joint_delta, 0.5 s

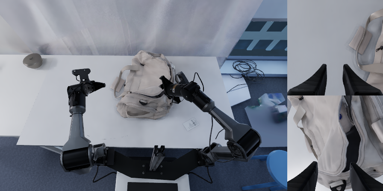R joints 39 81 -72 2 46 82, 299 -52 246, 51 40 -77, -51 -57 -64, 41. L joints 11 67 -60 -8 47 7, 319 336 253, 64 9 -76, 13 -99 0, 20. Camera -148 43 945, 51 1 -86, 1 -100 -1

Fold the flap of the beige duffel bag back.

R489503537509458540501 L500500500501500499501
